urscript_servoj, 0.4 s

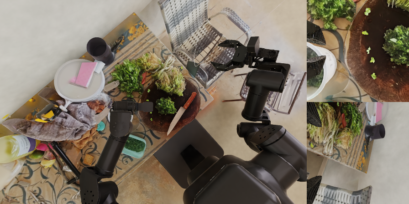R joints 6 -9 -45 -131 26 51 88, 380 -429 276, 75 34 -56, 40 -92 -2, 95. L joints -64 30 -83 -94 -25 22 -83, 453 72 128, 0 0 -100, -75 66 0, 24. Camera 351 -11 1027, 5 -4 -100, -66 -75 0
servoj([0.1114, -0.1559, -0.7768, -2.2902, 0.4619, 0.8924, 1.5419]) # right
rq_move(0) # right
servoj([-1.1171, 0.5305, -1.4491, -1.6369, -0.4342, 0.3900, -1.4470]) # left
rq_move(192) # left

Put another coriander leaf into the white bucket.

servoj([-1.0930, 0.2926, -1.4909, -1.5019, -0.4821, 0.4192, -1.4392]) # left
rq_move(189) # left
